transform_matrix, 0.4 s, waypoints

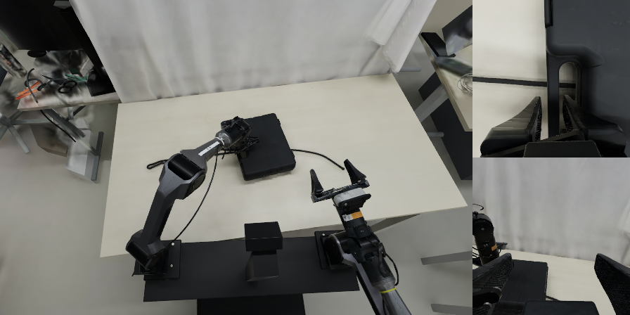R 191 -259 277, 97 22 8, 21 -97 7, 100. L 396 9 53, 17 3 -98, 21 -98 0, 26. Camera -102 25 956, 45 -1 -89, -5 -100 -1
right matrix: -0.093 0.213 0.973 0.191 0.047 -0.975 0.218 -0.259 0.995 0.066 0.080 0.277; gripper: 0.100
left matrix: 0.963 0.208 0.172 0.396 0.205 -0.978 0.034 0.009 0.175 0.003 -0.985 0.053; gripper: 0.026

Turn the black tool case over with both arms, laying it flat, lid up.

left matrix: 0.965 0.200 0.170 0.399 0.199 -0.980 0.024 0.008 0.171 0.010 -0.985 0.032
